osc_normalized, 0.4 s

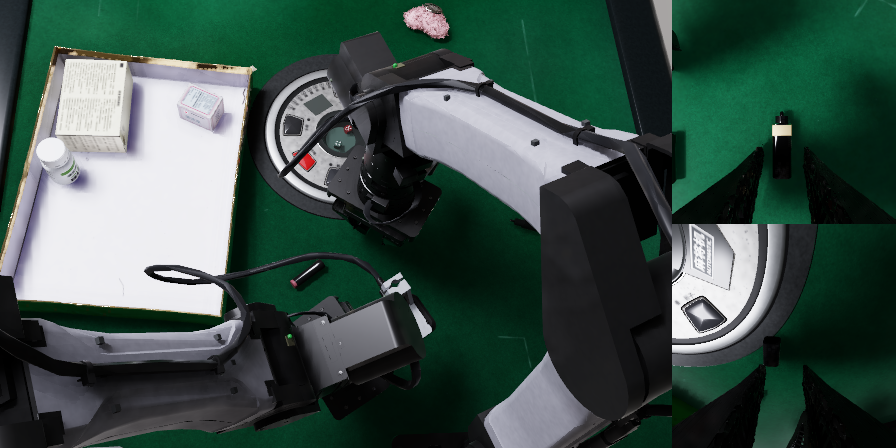R 260 -126 33, -7 -2 -100, -55 -84 5, 37. L 125 -105 14, 25 -42 -87, -86 -51 0, 39. Camera 1 2 704, 36 -12 -93, -4 -99 11

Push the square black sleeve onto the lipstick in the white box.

[-0.003, 0.002, -0.089, -0.001, 0.004, -0.002, 0.20, 0.009, -0.003, 0.000, -0.008, 0.002, 0.026, 0.19]
